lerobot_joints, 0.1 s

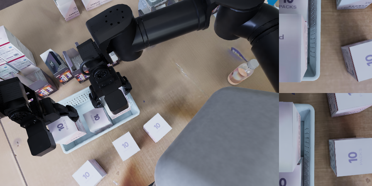R joints -93 -14 99 -88 -6 -14 83, 364 54 221, -17 1 -99, 5 100 0, 83. L joints -104 56 -114 -94 -3 -55 -76, 373 251 221, -17 1 -99, 5 100 0, 83. Camera 164 72 882, 25 -16 -95, -53 -85 0
{"right_j1.pos": -93.3, "right_j2.pos": -14.0, "right_j3.pos": 99.3, "right_j4.pos": -88.4, "right_j5.pos": -6.4, "right_j6.pos": -14.3, "right_j7.pos": 82.8, "right_grip.pos": 90, "left_j1.pos": -104.3, "left_j2.pos": 55.8, "left_j3.pos": -113.7, "left_j4.pos": -94.0, "left_j5.pos": -2.9, "left_j6.pos": -54.5, "left_j7.pos": -75.5, "left_grip.pos": 90}

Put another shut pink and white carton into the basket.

{"right_j1.pos": -90.9, "right_j2.pos": -13.2, "right_j3.pos": 100.7, "right_j4.pos": -85.7, "right_j5.pos": -4.6, "right_j6.pos": -16.0, "right_j7.pos": 80.7, "right_grip.pos": 78, "left_j1.pos": -101.4, "left_j2.pos": 54.8, "left_j3.pos": -113.6, "left_j4.pos": -92.8, "left_j5.pos": -7.3, "left_j6.pos": -54.1, "left_j7.pos": -72.1, "left_grip.pos": 78}
